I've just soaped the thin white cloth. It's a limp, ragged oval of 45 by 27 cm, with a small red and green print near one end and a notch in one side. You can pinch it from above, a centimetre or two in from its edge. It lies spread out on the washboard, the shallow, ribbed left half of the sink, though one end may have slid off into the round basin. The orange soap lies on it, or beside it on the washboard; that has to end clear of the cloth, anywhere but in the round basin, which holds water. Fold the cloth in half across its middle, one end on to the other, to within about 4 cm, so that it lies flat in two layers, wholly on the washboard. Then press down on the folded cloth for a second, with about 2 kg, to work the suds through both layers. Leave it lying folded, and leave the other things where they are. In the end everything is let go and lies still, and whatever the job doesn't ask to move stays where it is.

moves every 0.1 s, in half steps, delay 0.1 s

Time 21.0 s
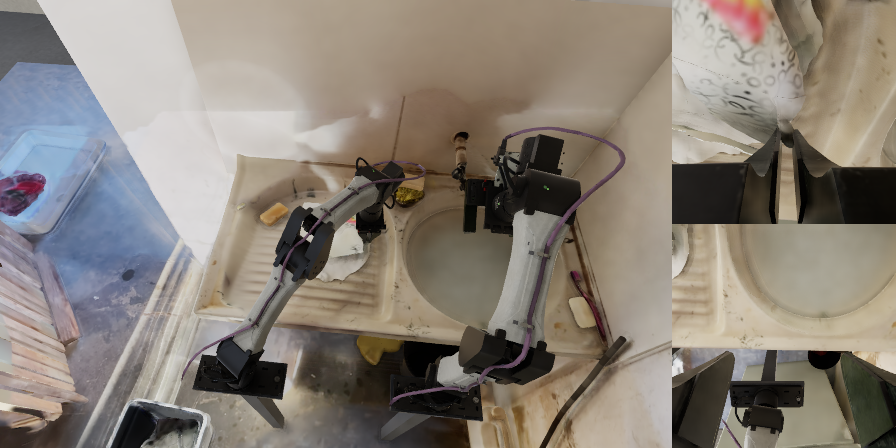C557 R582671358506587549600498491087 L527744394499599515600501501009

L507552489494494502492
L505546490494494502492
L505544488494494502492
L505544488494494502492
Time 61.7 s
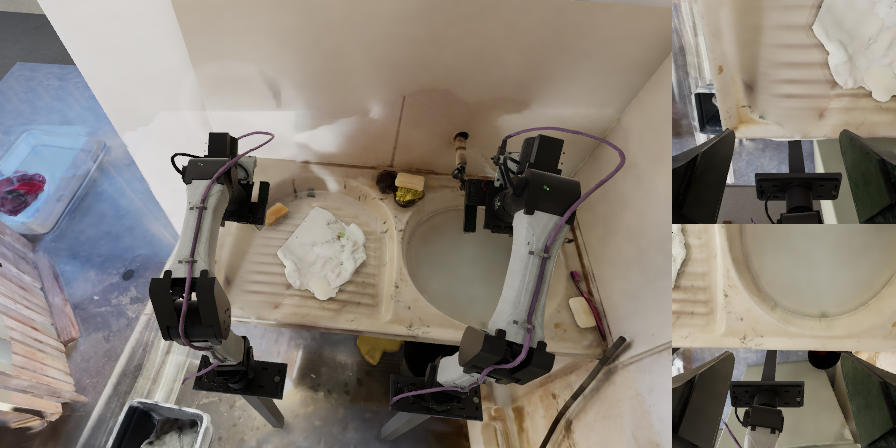C557 R582671358506587549600498491087 L448699377504593536600499490086

hold
hold
hold
hold
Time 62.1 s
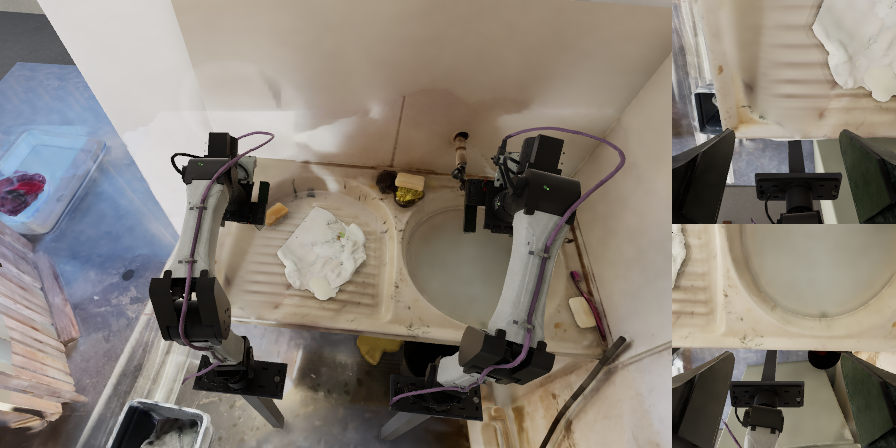C557 R582671358506587549600498491087 L448699377504593536600499490086

done
